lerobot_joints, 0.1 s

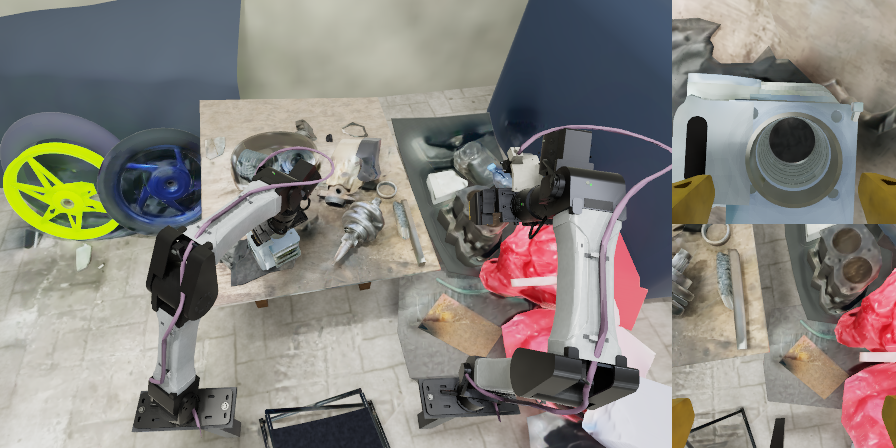R joints -13 77 98 -81 -7 -11, 285 -354 313, 50 1 -87, 0 -100 -1, 94. L joints -34 120 104 -67 -22 -65, 393 118 119, 31 24 -92, 55 -84 -3, 72. Camera -130 0 903, 56 -3 -83, -4 -100 1
{"right_j1.pos": -12.8, "right_j2.pos": 77.2, "right_j3.pos": 97.9, "right_j4.pos": -81.1, "right_j5.pos": -6.8, "right_j6.pos": -10.8, "right_grip.pos": 100, "left_j1.pos": -34.0, "left_j2.pos": 119.7, "left_j3.pos": 104.5, "left_j4.pos": -67.1, "left_j5.pos": -22.0, "left_j6.pos": -65.4, "left_grip.pos": 77}

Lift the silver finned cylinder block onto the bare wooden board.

{"right_j1.pos": -12.8, "right_j2.pos": 77.2, "right_j3.pos": 97.9, "right_j4.pos": -81.1, "right_j5.pos": -6.8, "right_j6.pos": -10.8, "right_grip.pos": 100, "left_j1.pos": -33.3, "left_j2.pos": 120.0, "left_j3.pos": 100.9, "left_j4.pos": -61.4, "left_j5.pos": -21.8, "left_j6.pos": -64.6, "left_grip.pos": 76}
